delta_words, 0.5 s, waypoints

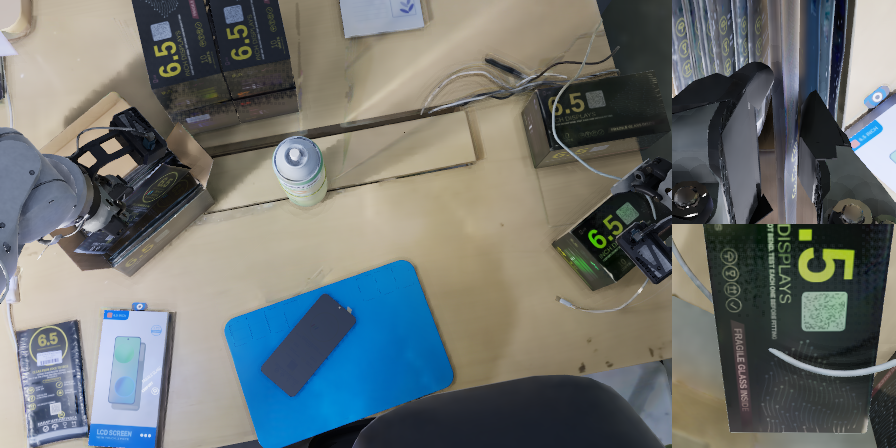R 408 967 209, -16 98 -13, -63 0 78, 120. L -285 980 228, 14 98 13, 68 0 -73, 8. Camera 1148, 0 98 21, 100 0 0

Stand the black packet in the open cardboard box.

R right 0 open 1 L right 10 down 34 away 10 tipnear 8 tipleft 8 close 8
